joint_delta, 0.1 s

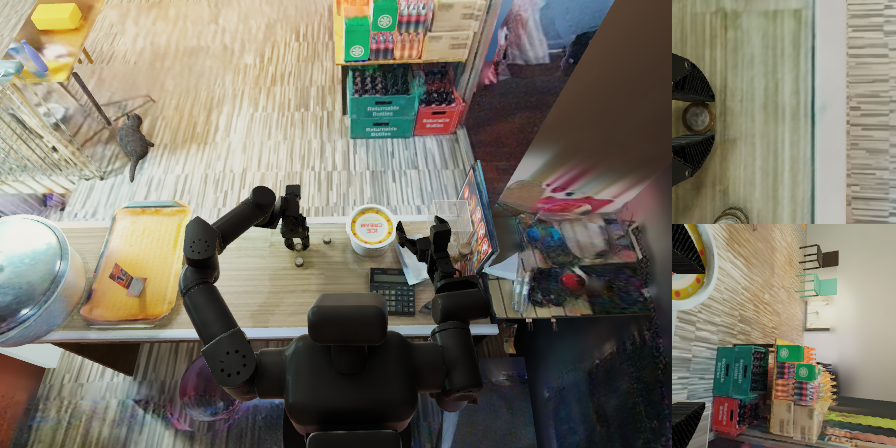R joints 2 -8 -13 -159 -20 78 2, 474 -236 207, 95 13 -28, 13 -99 0, 105. L joints -91 32 -101 -71 164 50 68, 493 147 24, 0 -1 -100, -1 -100 1, 29. Camera -173 21 1274, 51 -1 -86, -4 -100 -2

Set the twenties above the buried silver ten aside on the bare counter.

L510496498507486500488488
